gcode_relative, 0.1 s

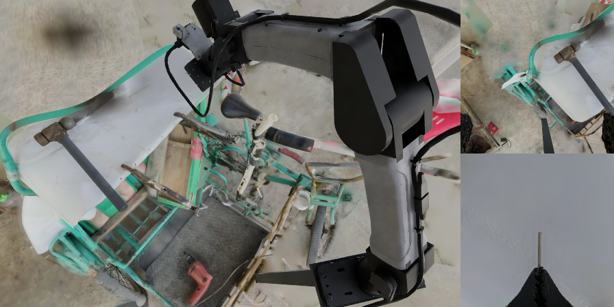R 498 -50 27, 39 33 -86, 64 -77 -1, 2. L 276 355 320, 48 1 -88, -2 -100 -2, 94. Camera 51 2 564, 39 -16 -90, -18 -98 9

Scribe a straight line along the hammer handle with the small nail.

T1 G91 G1 X-3.3 Y10.1 Z-0.8 A0.0 B0.2 C1.1 S0.0
